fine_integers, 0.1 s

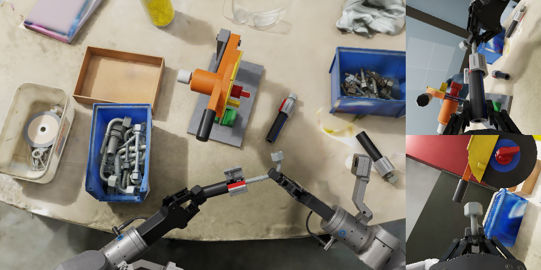R 367 -131 186, 55 81 19, 42 -7 -91, 9. L 329 17 160, 61 -79 0, -34 -26 -91, 25. Camera 118 9 1100, 34 0 -94, 0 -100 0
36662,-13092,18625,-14202,1461,-8238,876,32879,1724,15968,-11008,18133,-21044,2508

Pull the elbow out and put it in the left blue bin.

36975,-14236,18498,-14302,1520,-8289,0,33070,2015,15748,-11048,18113,-20925,0
